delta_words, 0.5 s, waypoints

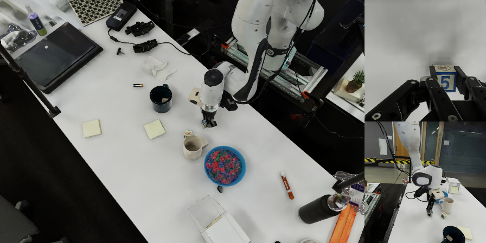R 114 1162 599, 0 100 0, 36 0 -93, 30. Camera 1188, 0 89 46, 100 0 0

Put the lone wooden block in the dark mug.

R left 10 up 35 away 5 tipaway 0 close 29
